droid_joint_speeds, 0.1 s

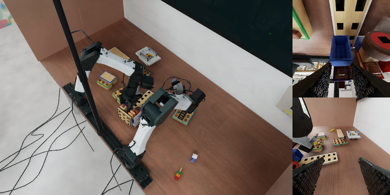R joints 0 115 70 -18 -75 -63, 401 -87 145, 12 96 -24, 99 -12 2, 83. L joints -42 112 79 -76 23 -46, 168 14 89, -48 -10 -87, 15 -99 3, 46. Camera -168 -549 1070, 38 44 -81, 76 -65 0

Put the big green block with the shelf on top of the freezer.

[0.00, 0.00, 0.00, 0.00, 0.00, 0.00, 0.08, 0.07, -0.13, 0.37, -0.40, -0.01, 0.04, 0.50]
